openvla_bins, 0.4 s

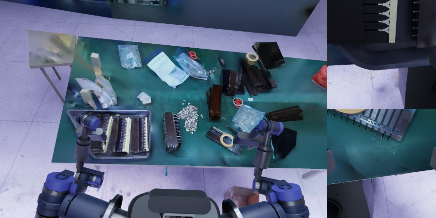R 507 250 1304, -3 53 85, 99 15 -6, 90. L -421 216 1275, 0 55 84, 100 5 -3, 90. Camera 1339, 2 -56 -83

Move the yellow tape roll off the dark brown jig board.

129 111 188 136 175 184 254 127 127 127 128 128 128 254
